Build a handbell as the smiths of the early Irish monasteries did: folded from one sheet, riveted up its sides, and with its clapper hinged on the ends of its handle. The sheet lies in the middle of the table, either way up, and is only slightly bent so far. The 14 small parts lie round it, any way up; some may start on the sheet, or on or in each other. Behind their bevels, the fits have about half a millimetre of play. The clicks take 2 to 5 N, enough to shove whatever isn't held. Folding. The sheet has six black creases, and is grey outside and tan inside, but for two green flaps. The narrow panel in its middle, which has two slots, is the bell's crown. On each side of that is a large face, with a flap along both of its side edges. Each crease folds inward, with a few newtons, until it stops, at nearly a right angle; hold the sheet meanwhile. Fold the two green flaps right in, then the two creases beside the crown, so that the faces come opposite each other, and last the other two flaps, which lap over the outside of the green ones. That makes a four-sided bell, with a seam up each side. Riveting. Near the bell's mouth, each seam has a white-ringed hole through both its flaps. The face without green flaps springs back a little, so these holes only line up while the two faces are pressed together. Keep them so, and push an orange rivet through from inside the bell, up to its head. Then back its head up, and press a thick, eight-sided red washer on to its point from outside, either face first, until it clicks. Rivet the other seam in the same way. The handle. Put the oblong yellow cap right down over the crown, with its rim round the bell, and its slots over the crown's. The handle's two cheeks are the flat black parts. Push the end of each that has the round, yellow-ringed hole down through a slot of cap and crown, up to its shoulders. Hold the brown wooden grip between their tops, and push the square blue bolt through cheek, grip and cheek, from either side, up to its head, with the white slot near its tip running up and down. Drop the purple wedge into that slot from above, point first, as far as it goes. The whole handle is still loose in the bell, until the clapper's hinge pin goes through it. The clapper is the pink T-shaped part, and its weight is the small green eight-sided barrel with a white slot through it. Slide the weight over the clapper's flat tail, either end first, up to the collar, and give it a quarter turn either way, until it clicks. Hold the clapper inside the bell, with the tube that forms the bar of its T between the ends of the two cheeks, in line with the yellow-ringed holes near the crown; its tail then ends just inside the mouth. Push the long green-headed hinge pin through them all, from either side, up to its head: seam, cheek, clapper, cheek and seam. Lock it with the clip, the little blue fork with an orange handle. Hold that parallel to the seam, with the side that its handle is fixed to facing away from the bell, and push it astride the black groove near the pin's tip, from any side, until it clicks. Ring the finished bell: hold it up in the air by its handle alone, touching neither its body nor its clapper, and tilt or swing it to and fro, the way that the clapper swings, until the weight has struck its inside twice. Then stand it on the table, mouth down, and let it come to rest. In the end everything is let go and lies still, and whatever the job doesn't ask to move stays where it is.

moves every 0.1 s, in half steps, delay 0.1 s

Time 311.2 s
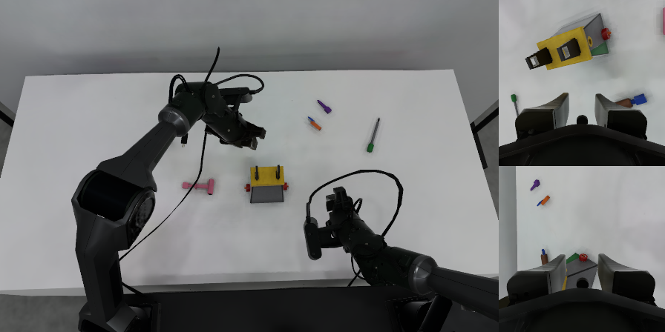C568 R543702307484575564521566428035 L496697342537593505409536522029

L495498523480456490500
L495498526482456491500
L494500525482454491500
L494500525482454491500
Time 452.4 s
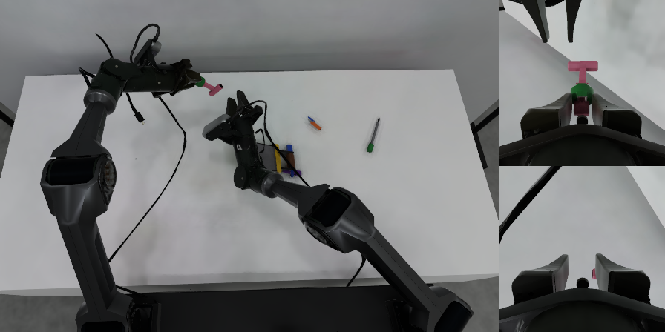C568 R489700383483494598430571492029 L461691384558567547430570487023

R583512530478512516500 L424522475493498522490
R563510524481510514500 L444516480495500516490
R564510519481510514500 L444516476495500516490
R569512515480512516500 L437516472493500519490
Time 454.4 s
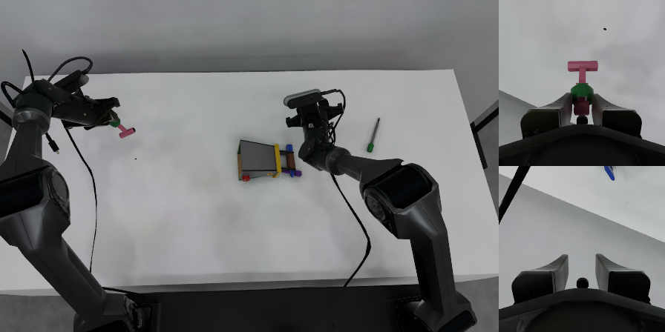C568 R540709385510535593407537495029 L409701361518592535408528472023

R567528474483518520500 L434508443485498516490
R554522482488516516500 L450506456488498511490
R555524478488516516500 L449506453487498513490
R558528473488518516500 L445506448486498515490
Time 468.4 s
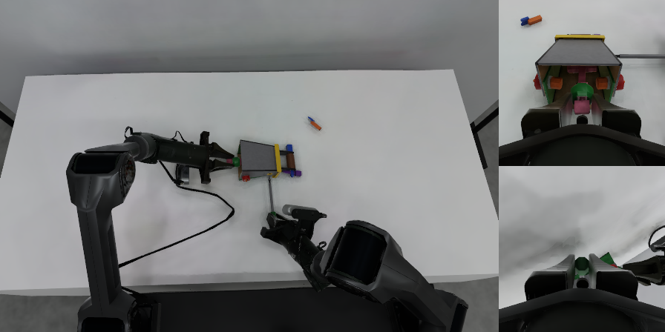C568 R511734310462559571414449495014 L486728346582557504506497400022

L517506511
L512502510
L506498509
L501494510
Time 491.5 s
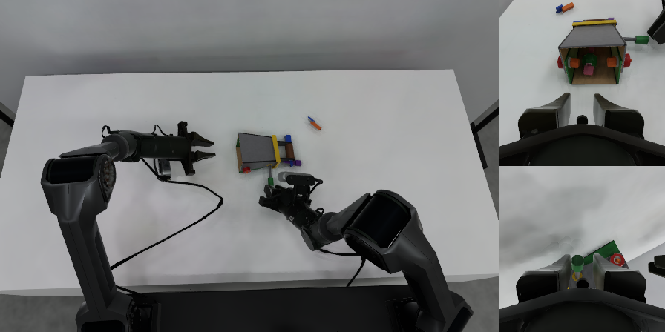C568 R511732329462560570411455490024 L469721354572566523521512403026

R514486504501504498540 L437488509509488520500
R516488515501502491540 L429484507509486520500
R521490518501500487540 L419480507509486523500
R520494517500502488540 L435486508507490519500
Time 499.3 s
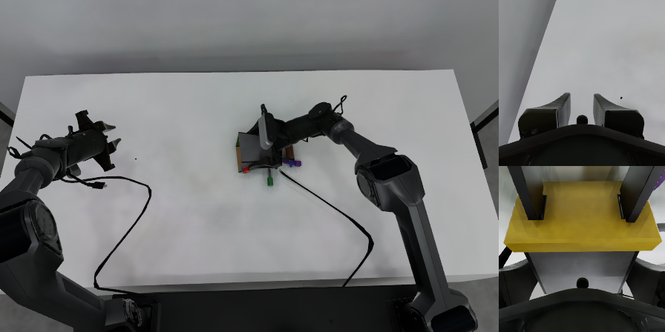C568 R494729353416553492509501400089 L414699353515579560539551423026

hold
hold
R501480498
R501456498
R502436489500494496490
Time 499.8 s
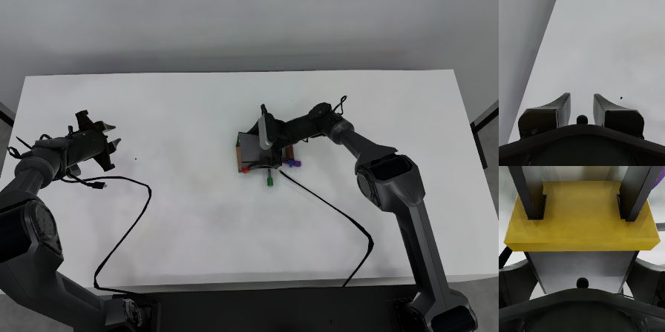C568 R494728353416554493509501400089 L414699353515579560539551423026

R501416479500490493490
R502420456501482484490
R504432434502474478490
R511452419504468472490
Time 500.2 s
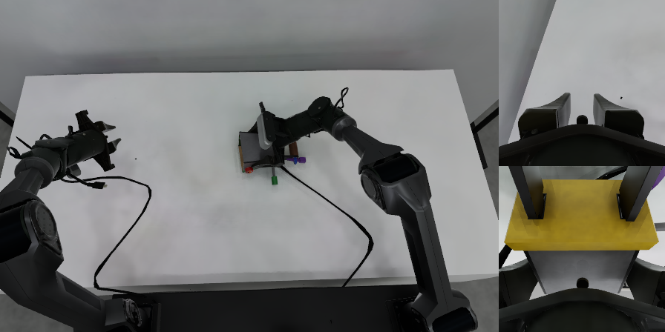C568 R496723350422562491514503401089 L414699353515579560539551423026

R518468416504466467490
R526474422507468467490
R531474430507468467490
R536472440511470469490
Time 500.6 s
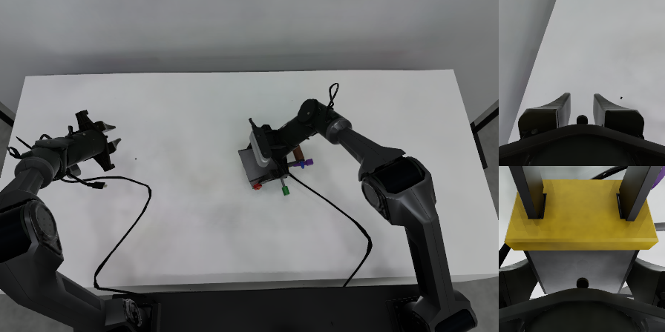C568 R499721337438576481534504406089 L414699353515579560539551423026

R540470445512470467490
R544470450513468468490
R546472454515468469490
R549472460515468469490
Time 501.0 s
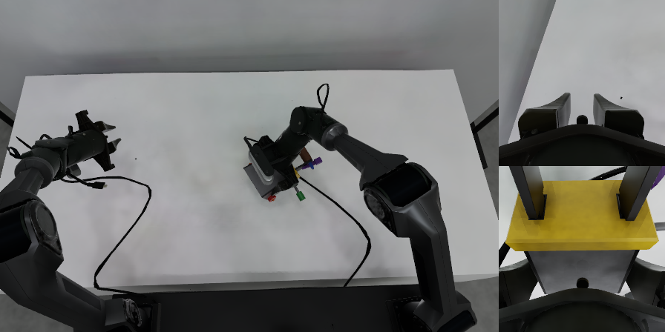C568 R506720328457588478552504415089 L414699353515579560539551423026

R550474466517468470490
R553474472517472466490
R558474476518476464490
R556474484517496463490
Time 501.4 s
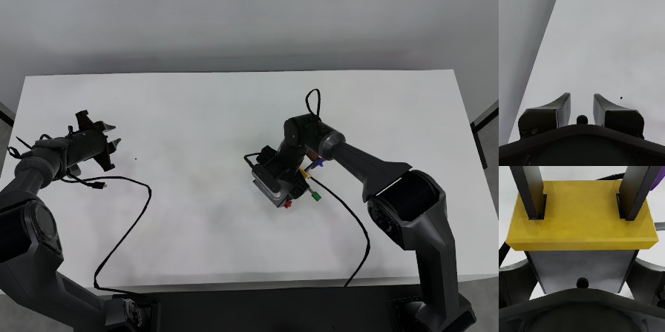C568 R514719323477596481567501426089 L414699353515579560539551423026

R555474488517516463490
R548476495519532467490
R542476501519540470490
R537476509525538473490
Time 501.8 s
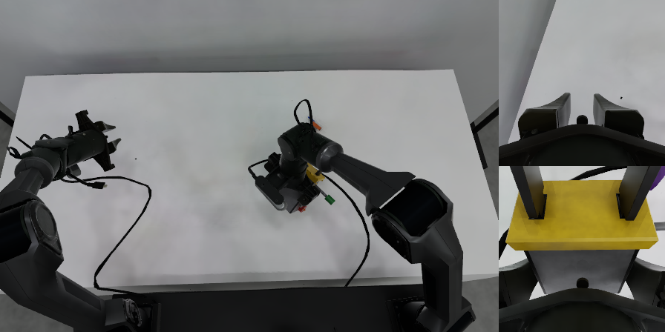C568 R521718319496599490563495423089 L414699353515579560539551423026

R538476515531536475490
R538474519533514474490
R535474523533496474490
R529472528532478476490
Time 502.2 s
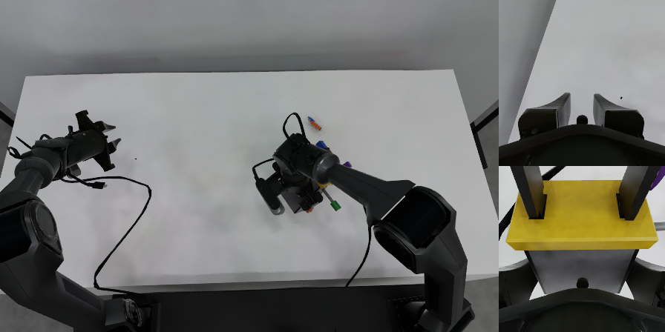C568 R527717320510599503553498415089 L414699353515579560539551423026

R524472530530470476490
R517472532528466478490
R512472534527466480490
R504474534527464480490
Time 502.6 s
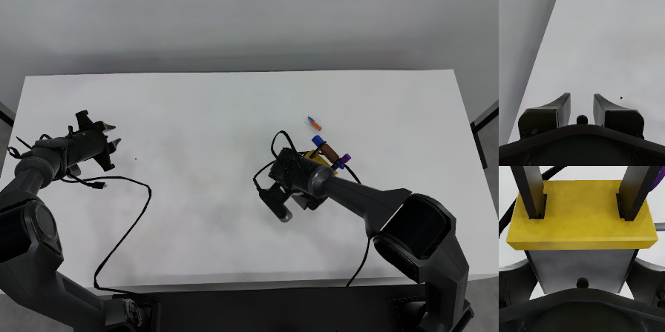C568 R530717323520596519567501426089 L414699353515579560539551423026

R499474535529462481490
R491476537528462482490
R483478537530462483490
R475478536530462486490
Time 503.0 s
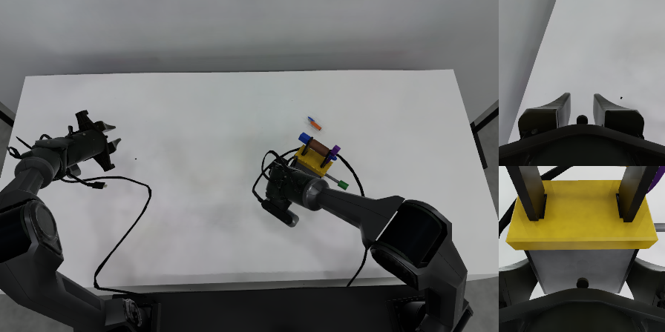C568 R529716327522591535583502444089 L414699353515579560539551423026

R468482532529460488490
R459486526528460490490
R455490521530460491490
R448494514528458494490
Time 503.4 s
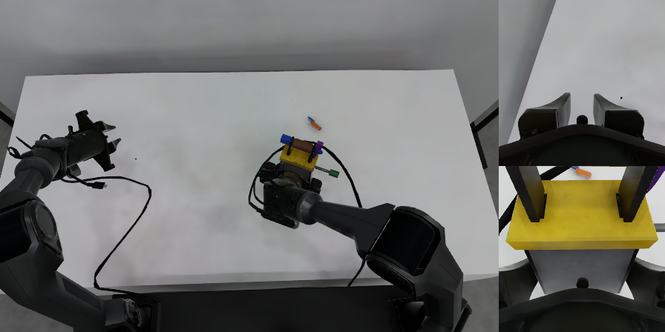C568 R524717329516584551594502467089 L414699353515579560539551423026

R441498510527458496490
R440504504523460498490
R445506500519466500490
R453506499516472501490
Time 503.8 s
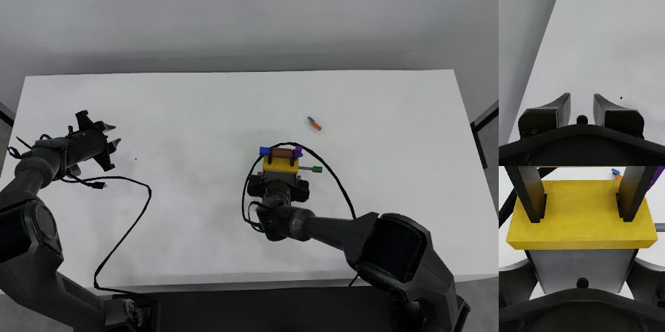C568 R514720328504579561600502492089 L414699353515579560539551423026

R471496505513484501490
R484498511512494500490
R491498513511500502490
R495500516511502502490
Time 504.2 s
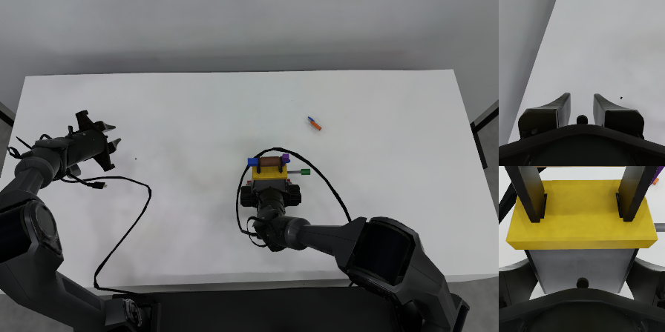C568 R509725326496578563600501504089 L414699353515579560539551423026

R496498517511502502490
R497496515511502502490
R497494515511500502490
R497494515511500502490
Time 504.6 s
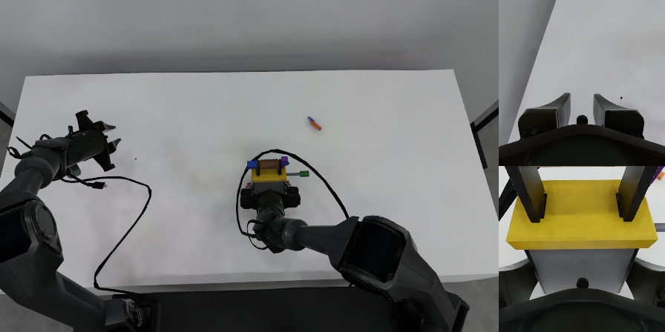C568 R509728326496578563600502505089 L414699353515579560539551423026

R496494517511502502490
R496488517511502502490
R498482518511504502490
R498476518511504502490
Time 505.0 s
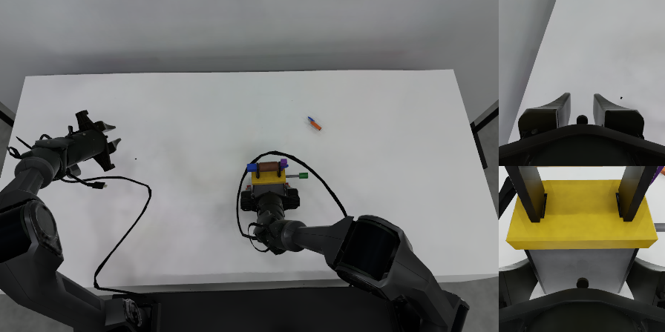C568 R509731326495578563600502506089 L414699353515579560539551423026

R498476518511504502490
R498476518511504502490
R498476518511504502490
R501476517509504501490
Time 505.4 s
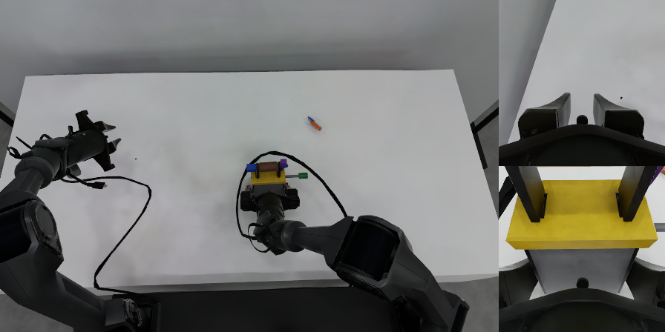C568 R509730326495577563600502506089 L414699353515579560539551423026

R499480516509504501490
R498484511506502502490
R497488508
R498492503
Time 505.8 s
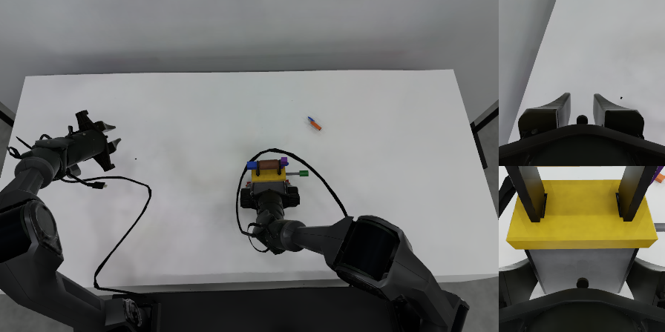C568 R509729327495575566600502505089 L414699353515579560539551423026

R499496502
hold
hold
hold
R500518500498500503490 L511500502501508503510
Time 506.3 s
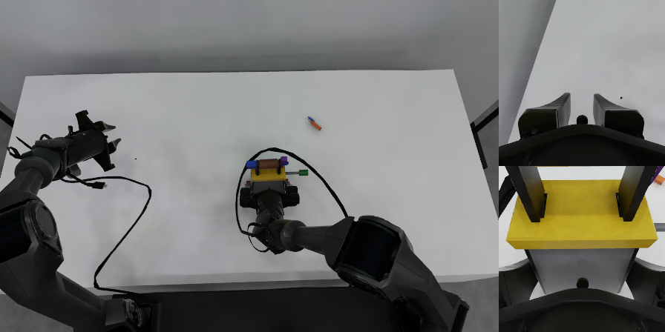C568 R509728328495575566600502505089 L414699353515579560539551423026

R500536500497502505490 L523500505501516506510
R501542498 L538496510502530511505
R502546497 L548494514505538515500
R503534495 L554490516508544517500
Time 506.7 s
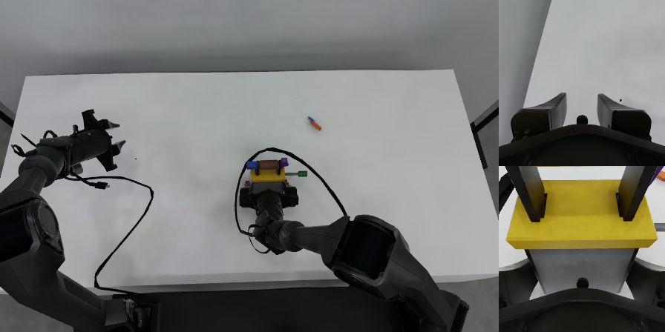C568 R508731328494574567600505504089 L417700353517579559529553420035

R502522497 L557486518510546518500
R502516497496500500514 L559486516510546518500
R502514497496500500510 L560486515510548518500
R504514498496498500508 L559486512510548518500
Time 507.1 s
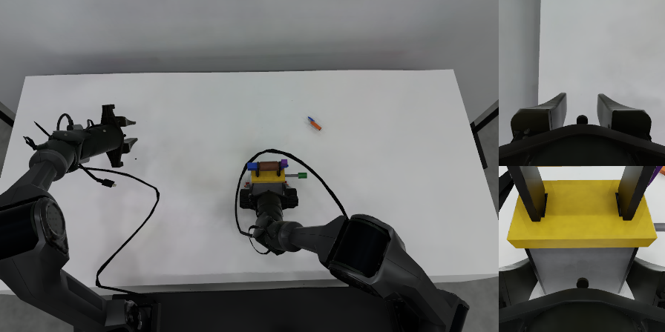C568 R507732328493574567600505504097 L428699355524579557500558419035

R507520493 L557488511510548518500
R511498476495500497500 L558488509510546518500
R512474460494500498500 L557488508511546516500
R511452450 L558486506511548516500
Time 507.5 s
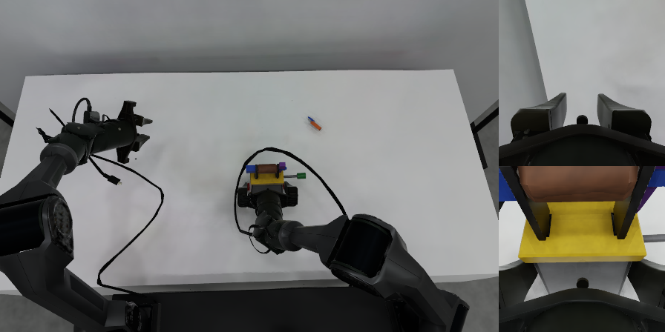C568 R508730328493574567600506504098 L436698356529579554476560424035

R506442447 L559486505513548518500
R518462461494508498460 L558486502513548518500
R532486476492516502460 L558488502514546516500
R548500481488526507460 L557488501514546516500
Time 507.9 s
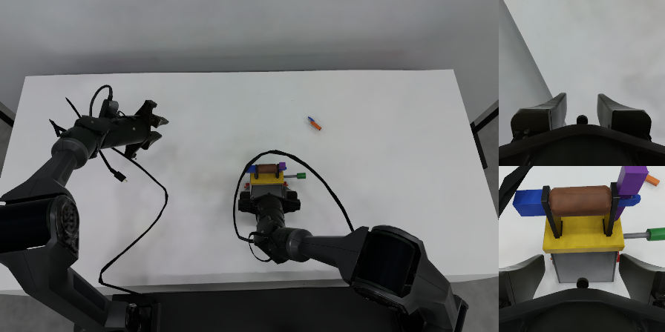C568 R508720322493575566600508501064 L446697355536579550449561439035

R560502481485534512465 L558488499514548516500
R564500482485542516479 L557488496514548516500
R565500480484544518493 L557488496514548516500
R564502474484546518500 L555488495515546514500
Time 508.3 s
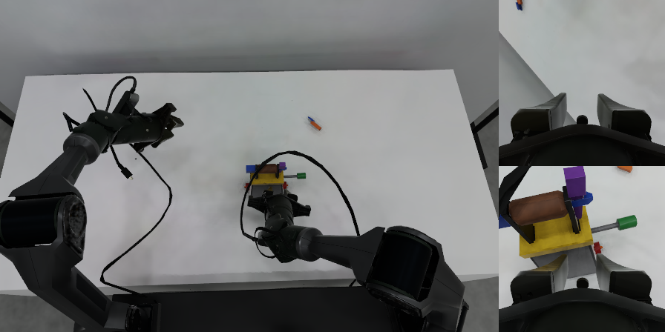C568 R515719320498578563598515485031 L454697354540579546432559457035

R562502471483546520500 L556488493515546514500
R560502470483546520500 L555488492515546514500
R558502468483546520500 L554488490515548514500
R556504465484546518500 L554488490515548514500
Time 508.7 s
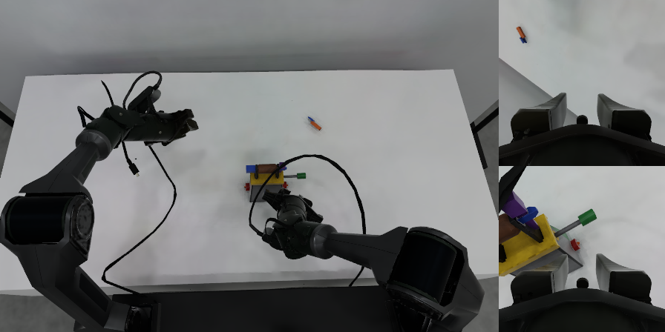C568 R524717316504583555587525457030 L463696352545580540418555484035

R553504462485546519500 L554488487516548512500
R549506460485546519500 L554488487516546512500
R548506459484546521500 L552488486516546512500
R545506460483546520500 L550488485516546512500
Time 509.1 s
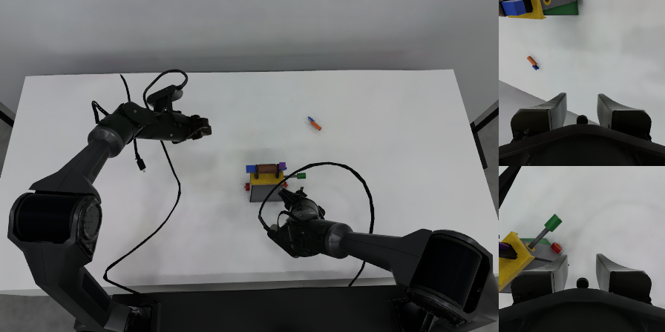C568 R531715311507587548570530436030 L471695349549580535413548511035

R543504459483546520500 L551490483517548511500
R540504457483546520500 L550490482517548511500
R536504454485546519500 L550490482517546511500
R534506455485546519500 L548490481517546511500
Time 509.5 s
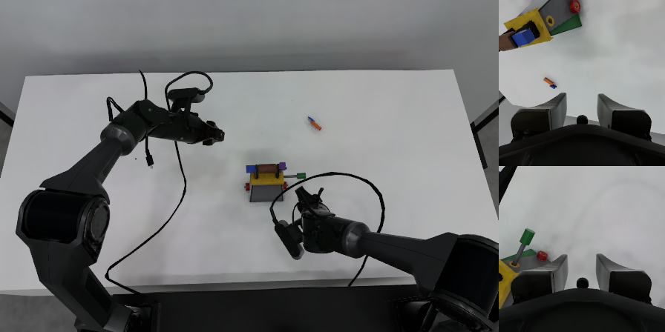C568 R536714306507591541552531420030 L478695346551581529415541534035

R531506456484546518500 L548490481517546511500
R527506458484546518500 L547490478517548511500
R525506457484546518500 L546490477518548509500
R523504457485546519500 L547490475516548508500
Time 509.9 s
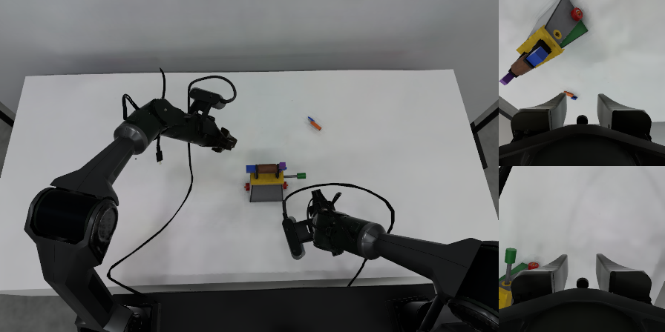C568 R540714301507594533527530408030 L485694343553582524425531559035

R520504458485546519500 L544490476516546508500
R513506468487532513500 L531492484511532505500
R511506472488530511500 L526492486511528505500
R510506473489530510500 L526492486509526504500
